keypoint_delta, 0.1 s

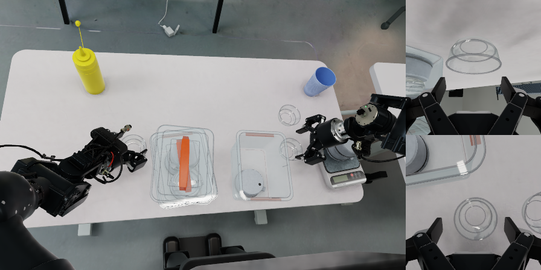R 445 763 277, -25 97 4, 17 0 99, 87. L -74 796 266, 42 70 57, -81 1 59, 87. Camera 851, 16 92 35, 99 -17 0

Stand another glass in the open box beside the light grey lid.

R502512501494500498505500505 L500500500497500503504500497
